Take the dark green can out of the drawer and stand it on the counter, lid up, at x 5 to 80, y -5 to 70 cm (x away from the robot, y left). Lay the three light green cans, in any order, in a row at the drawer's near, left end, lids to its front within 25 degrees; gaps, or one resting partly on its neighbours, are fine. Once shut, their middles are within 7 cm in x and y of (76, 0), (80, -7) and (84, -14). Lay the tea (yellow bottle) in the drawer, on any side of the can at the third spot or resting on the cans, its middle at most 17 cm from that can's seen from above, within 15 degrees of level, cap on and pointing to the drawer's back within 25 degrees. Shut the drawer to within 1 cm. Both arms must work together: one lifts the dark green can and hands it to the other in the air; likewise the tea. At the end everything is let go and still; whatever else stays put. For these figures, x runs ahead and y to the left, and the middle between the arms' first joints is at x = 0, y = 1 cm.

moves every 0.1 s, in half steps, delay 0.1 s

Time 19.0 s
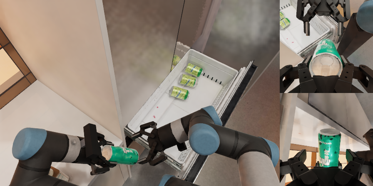C557 R495685309416550480524500403085 L478678303560579513524499403056

R504498500 L492482503
L492484503
L492486503
L492486503
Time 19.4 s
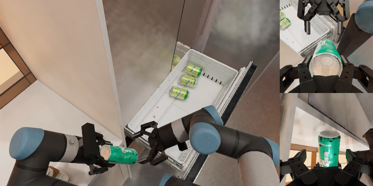C557 R496684309416550480524500403085 L477677303560579513524499403056

L492486503
L492486503
L494486503
L494486505
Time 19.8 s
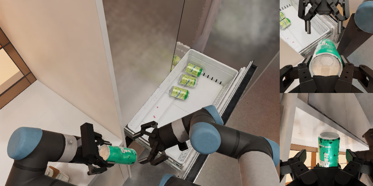C557 R496684309416550479524500403085 L476676303560579513524499403056

L496488504
L496490504
L498490504
L498492504
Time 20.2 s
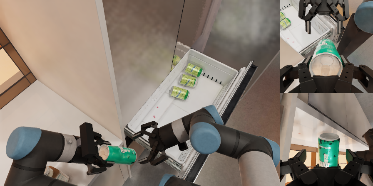C557 R496684309416550479524500403085 L476676303560579513524499403056

L498492504
L498494502
L498496502
hold
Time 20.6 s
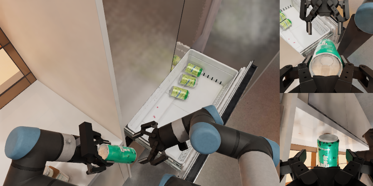C557 R496684309416550480524500403085 L476675304560579514524500403056

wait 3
L496508502496496504490
L485522514485484514490
L469540529473468527490
L446560544458448541490
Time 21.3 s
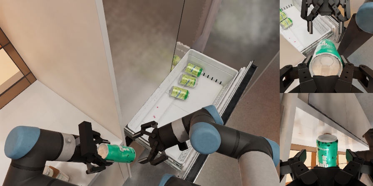C557 R496684309416550480524500403085 L475675304558580515526499403056

L425572554450432556490
L408576558447420568490
L397568557449416574490
L397556551458418575490
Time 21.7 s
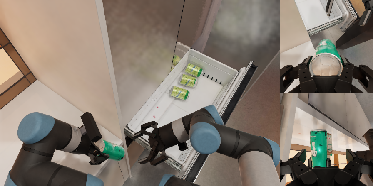C557 R496684309416550480524500403085 L467683310537592510551489415056

L406540544467428570490
L427526534478446555490
L450516521486464538490
L471508513492480523490
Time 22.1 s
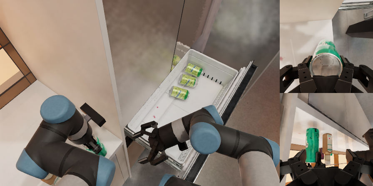C557 R496684309416550480524500403085 L456688316508600502576495436056

L486506505497490512490
L494504503499494506490
L498504500
hold
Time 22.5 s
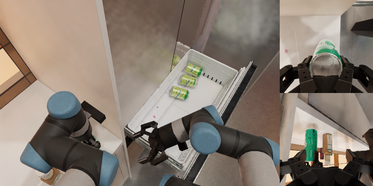C557 R496684309416550480524500403085 L453689317501600500581500441056

hold
hold
hold
hold
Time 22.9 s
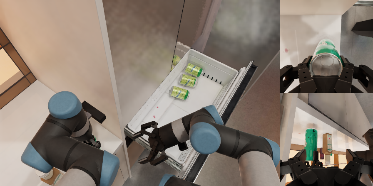C557 R496684309416550480524500403085 L453689317500600500581500441056

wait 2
R503500506
R512498521500500498500
R525494546499498494500
R545492580501498488500
R565492618502498482500
R585496654503498476500
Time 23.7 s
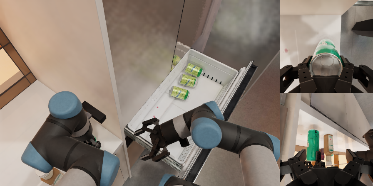C557 R499684313417552479524499403085 L453689317500600500581500441056

R603504690505500471500
R620518725506500465500
R598518683505500473500
R610534706507502469500
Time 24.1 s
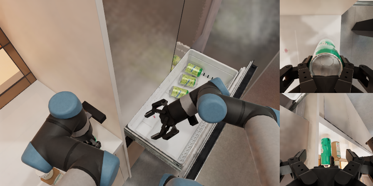C557 R510684334424561479525498403085 L453689317500600500581500441056

R623554728507504467500
R600548687505504473500
R617570717507506469500
R630594742508506465500
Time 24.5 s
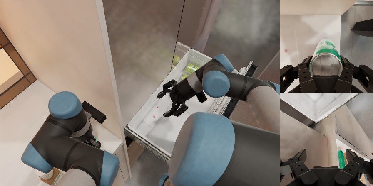C557 R523689358432570481523497403085 L453689317500600500581500441056

R607580696507506471500
R622606724509508467500
R590582665507506475500
R607610694509510471500
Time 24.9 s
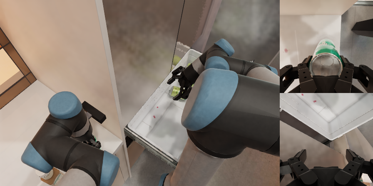C557 R537700383441579485520497402085 L453689317500600500581500441056

R619640717511512467500
R599618677509510473500
R609644696511512469500
R614662699513514466500
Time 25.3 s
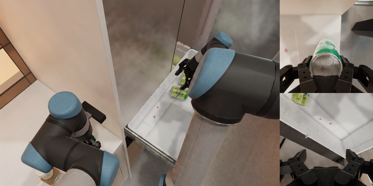C557 R549714406450586490516498401085 L453689317500600500581500441056

R591632657509512473500
R596650663511514473500
R595660657511516473500
R595672655513516472500
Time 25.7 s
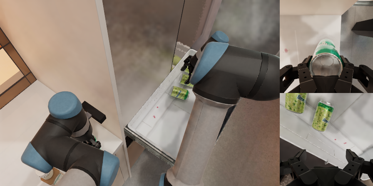C557 R561731427461592496511500401085 L453689317500600500581500441056

R592674645513518472500
R582660626511516475500
R565634600510514479500
R548600571508510485500
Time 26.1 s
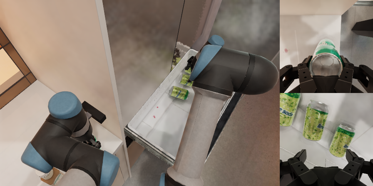C557 R572751444471596503504504400085 L453689317500600500581500441056

R531564545505506491500
R517536526504504496500
R510518515
R505508510
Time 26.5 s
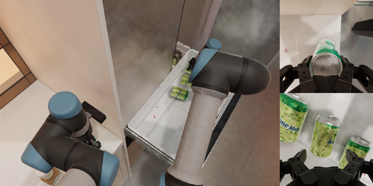C557 R576760450476597506501507400085 L453689317500600500581500441056

R505504506
R502502504
R502502504
hold
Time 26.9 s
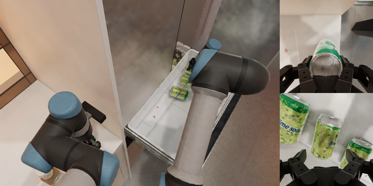C557 R577761451476597507501507400085 L453689317500600500581500441056

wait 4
R502510500498510496500 L500510500
R502520502493520493500 L500520500
R502532504491528489500 L500530500
R501538506489534487500 L500540500
R501542506489534487500 L500538500
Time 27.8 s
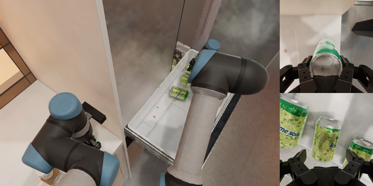C557 R577763452479598506494505400085 L453691317500600500581500441056

R499544506489532487500 L500532500
R499546506491526491500 L500528500
R498546504493520493500 L500524500
R496546502495514494500 L500518500
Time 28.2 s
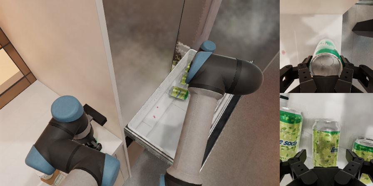C557 R578768452485599504481501402085 L453694317500600500581500441056

R496546502498508496500 L500514500
R496538500 L500512498498500500529
R496532500 L500510498498500500529
R496524500 L500508498498500500529
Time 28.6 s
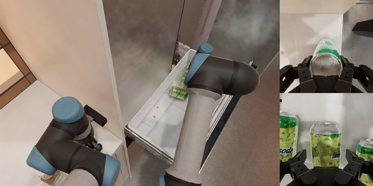C557 R578774452487599503476500403085 L453696317500600500581500441056

R496520500 L500506498500500500529
R496516500500500500460 L500494500500500500529
R496512500500500500460 L500482500500500500514
R496508500500500500460 L500470500
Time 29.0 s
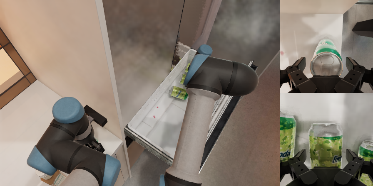C557 R578776453487599503476500403085 L453696317500600500581500441084

R496504500 L500460500
R496502500500498500466 L500454500
R496502500500498500477 L500450500
R500492498498498500477 L500448500
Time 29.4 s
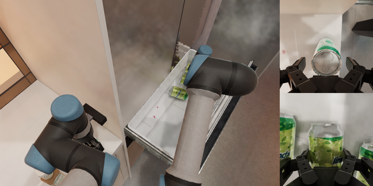C557 R578777453487599504476500403063 L453692317500600500581500441085

R501482494498500500477 L500448500
R505472491 L500448500
R507462491 L500448500
R511454493 L500448500
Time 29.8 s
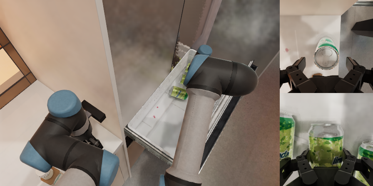C557 R578776452487599503476499403063 L453687317500600500581500441085

R513450493 L500448502
R515448494 L500448502
R515446494 L500448502
R515446494 L500448500
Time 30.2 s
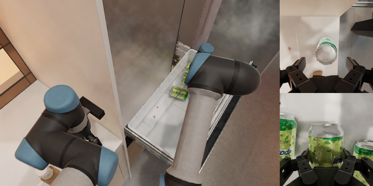C557 R579772451487599502476499403063 L453681317500600500581500441085

R515446492 L500448500
R515446492 L500446500
R515446492 L500446500
R515446492 L500458500
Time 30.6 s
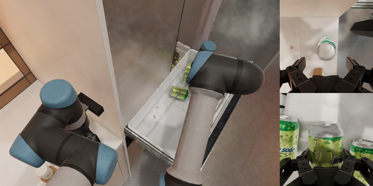C557 R580767450487599502476499403063 L453676317500600500581500441085

R515446492 L500470500
R514456495 L500480500
R512456495 L500488500
R512458497 L500492500
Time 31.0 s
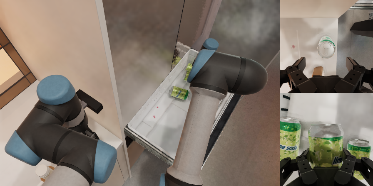C557 R581762449487599502476499403063 L453672317500600500581500441085

R512460497
R512462497
R512464497
R510464495
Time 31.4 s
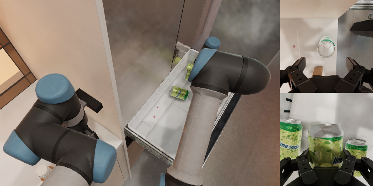C557 R582759448487599502476499403063 L453671317500600500581500441085

R510466495
R510468497
R508470497
R508472497
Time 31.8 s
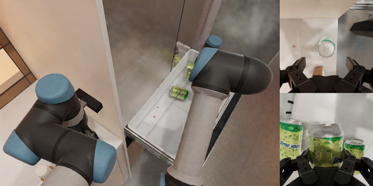C557 R583757448487599502476499403063 L453671317500600500581500441085

R508472497
R508474497
R508476497
R506478499
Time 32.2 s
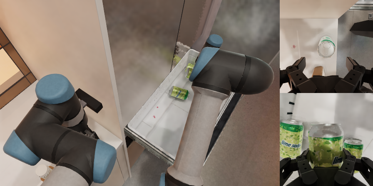C557 R584755448487599502476499403063 L453671317500600500581500441085

R506478499
R506478499
R506480499
R506480499
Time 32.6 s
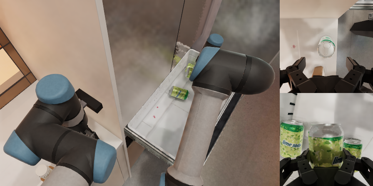C557 R584754447487599502476499403063 L453671317500600500581500441085

R506480497
R506480497
R506480497
R506480499
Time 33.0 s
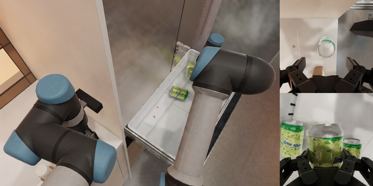C557 R584753447487599502476499403063 L453671317500600500581500441085

R506480499
R506480499
R506480499
R506482499
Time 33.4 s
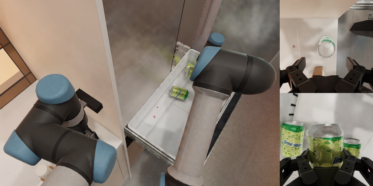C557 R585752447487599502476499403063 L453671317500600500581500441085

R504484500
R504484500
R504486500
R504488500
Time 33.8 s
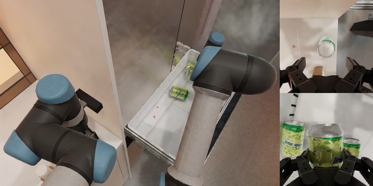C557 R585751447487599502476499403063 L453671317500600500581500441085

R502490500
R502494500
hold
hold
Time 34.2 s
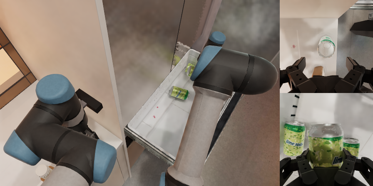C557 R585749447487599503476500403063 L453671317500600500581500441085

hold
R498504500
R498504500
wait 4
R491506493
R467516475498502504490
R430528447495506509490
R388540409489512513490
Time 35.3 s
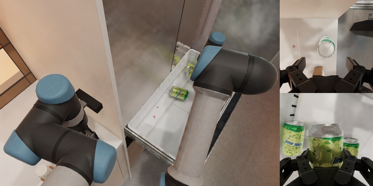C557 R584750446486599502476499403063 L453671317500600500581500441085

R347548369484518518490
R313554329480522520490
R346540355484518516490
R333538327480520516490
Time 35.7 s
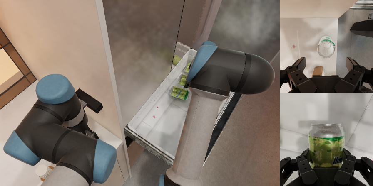C557 R568757432480598498470491405063 L453671317500600500581500441085

R322534298476522517490
R358524334479518514490
R345522303475522515490
R342516279473524515490
